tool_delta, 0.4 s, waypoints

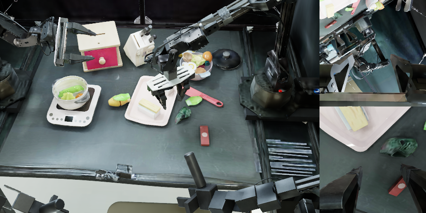R 33 889 819, 1 100 0, 86 -1 50, 50. L -221 762 952, 99 15 1, 7 -51 86, 69. Camera 980, -1 74 67, 100 1 0

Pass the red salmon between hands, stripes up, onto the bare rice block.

R403554516500500543501 L500500500500500500500
